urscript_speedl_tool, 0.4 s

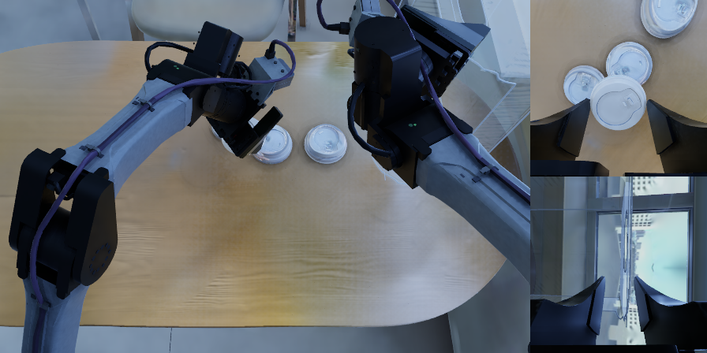R 267 517 448, 63 10 77, 12 -99 3, 41. L -38 775 470, 48 82 31, 54 0 -84, 80. Camera 848, 0 90 44, 100 0 0

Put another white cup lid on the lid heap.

speedl(in_tool([-0.005, 0.003, -0.012, 0.00, 0.05, -0.01]), a=5) # right
rq_move(108) # right
speedl(in_tool([0.054, 0.035, 0.082, 0.00, 0.01, 0.01]), a=5) # left
rq_move(74) # left
